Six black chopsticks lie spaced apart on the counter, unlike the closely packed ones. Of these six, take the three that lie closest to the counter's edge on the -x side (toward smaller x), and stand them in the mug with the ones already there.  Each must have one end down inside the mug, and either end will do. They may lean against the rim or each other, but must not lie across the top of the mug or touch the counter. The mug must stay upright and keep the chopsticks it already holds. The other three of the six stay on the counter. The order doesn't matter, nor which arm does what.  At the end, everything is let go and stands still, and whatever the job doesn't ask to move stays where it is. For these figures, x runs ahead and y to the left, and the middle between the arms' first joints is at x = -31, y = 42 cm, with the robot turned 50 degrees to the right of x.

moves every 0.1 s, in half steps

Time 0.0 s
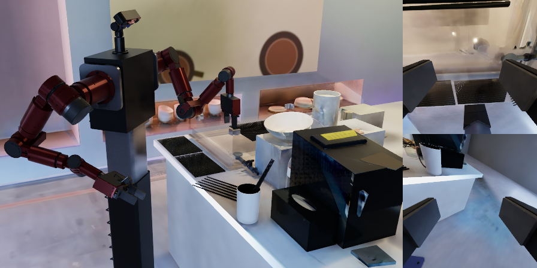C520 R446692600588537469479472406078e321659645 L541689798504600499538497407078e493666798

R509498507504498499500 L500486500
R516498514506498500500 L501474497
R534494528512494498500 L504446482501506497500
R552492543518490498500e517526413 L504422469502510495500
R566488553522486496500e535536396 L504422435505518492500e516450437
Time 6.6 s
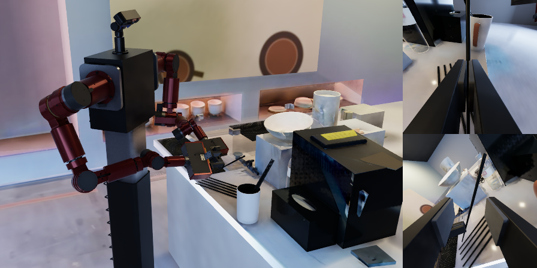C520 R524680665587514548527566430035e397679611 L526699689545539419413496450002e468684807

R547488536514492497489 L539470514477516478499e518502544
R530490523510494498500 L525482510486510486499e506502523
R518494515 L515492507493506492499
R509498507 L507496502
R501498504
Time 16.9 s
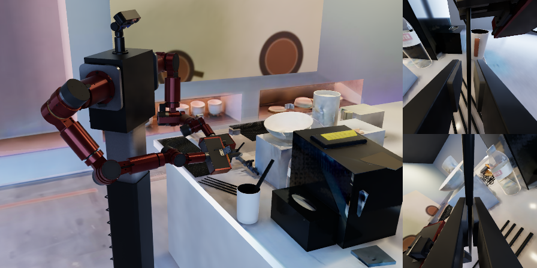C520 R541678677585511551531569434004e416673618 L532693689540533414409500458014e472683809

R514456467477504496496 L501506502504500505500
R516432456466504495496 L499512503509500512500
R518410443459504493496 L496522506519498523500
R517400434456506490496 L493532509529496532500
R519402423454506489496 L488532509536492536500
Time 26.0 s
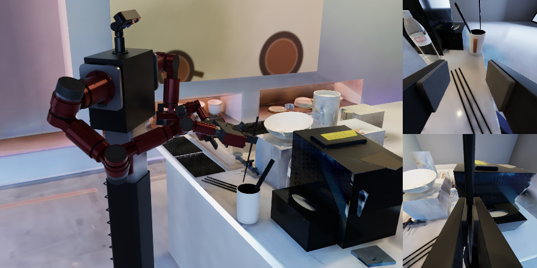C520 R554648635592530526526502404004e429649593 L525682703539542418410500457044e468685813

hold
hold
hold
R500510500
R500520500
R498546501
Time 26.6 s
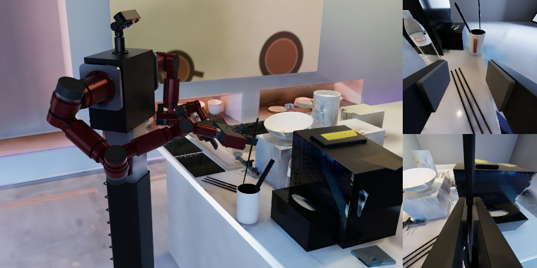C520 R554651635592530526527501404004e428650594 L525682703539542418410500457044e468685813

R498566501
R498584501
R498592501
R498590501e484526514
R498584501e488520515
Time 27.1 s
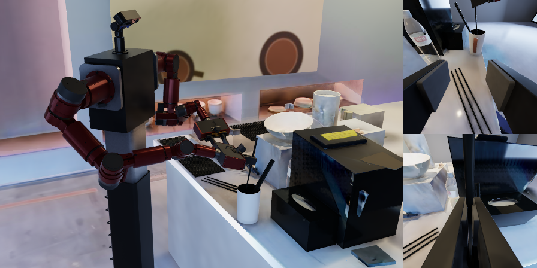C520 R554672635592530526527501404004e424658598 L525682703539542418410500457044e468685813

R499568496
R498554501
R498534501
R498520501
R500508500498500501514
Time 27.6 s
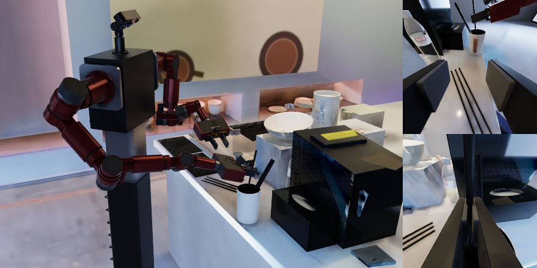C520 R554682635592531526527501404008e422662601 L525682703539542418410500457044e468685813

R500504500498500501512
hold
hold
hold
hold
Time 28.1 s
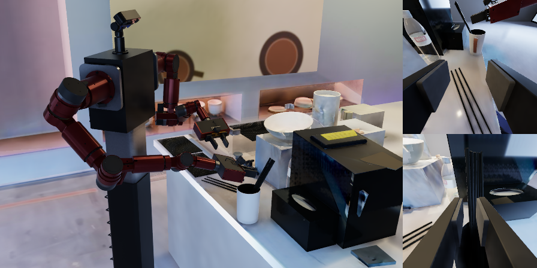C520 R554682635592531525527501404016e421662601 L525682703539542418410500457044e468685813

R486494497
R469490492
R439482479
R413472472
R413474470500500500515
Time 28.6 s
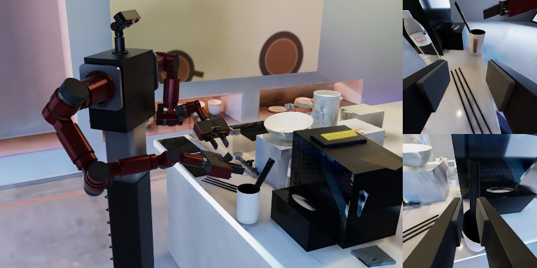C520 R539677631592531526527500404021e411665593 L525682703539542418410500457044e468685813

R420478474500500500515
R444486480500502500519
R467492486501502502516
R485498495e489494487
hold
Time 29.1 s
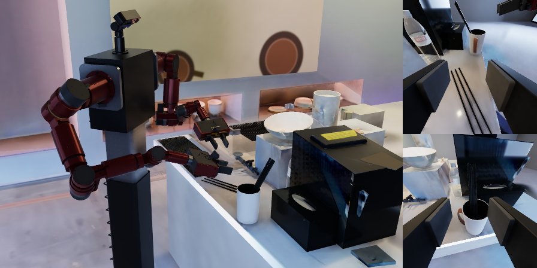C520 R528674628592531525526501404046e401665587 L525682703539542418410500457044e468685813

hold
hold
hold
hold
hold
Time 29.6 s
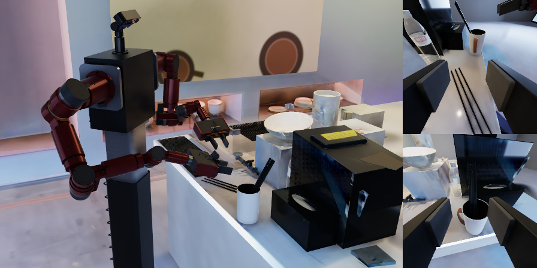C520 R528674628592531525526501404046e401665587 L525682703539542418410500457044e468685813

hold
hold
hold
hold
hold
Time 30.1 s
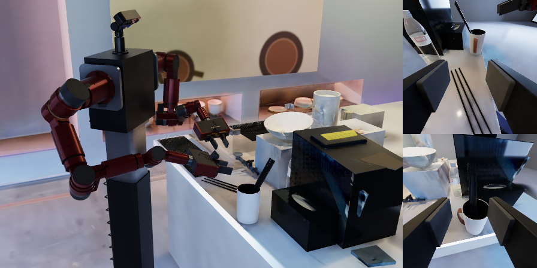C520 R528674628592531525526501404046e401665587 L525682703539542418410500457044e468685813

hold
hold
hold
hold
hold
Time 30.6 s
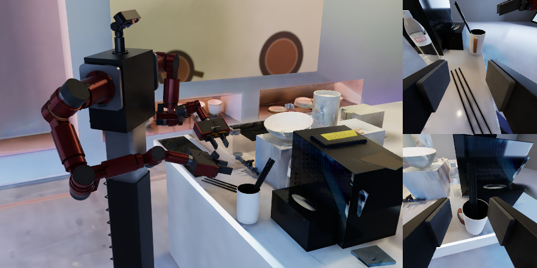C520 R528674628592531525526501404046e401665587 L525682703539542418410500457044e468685813

done
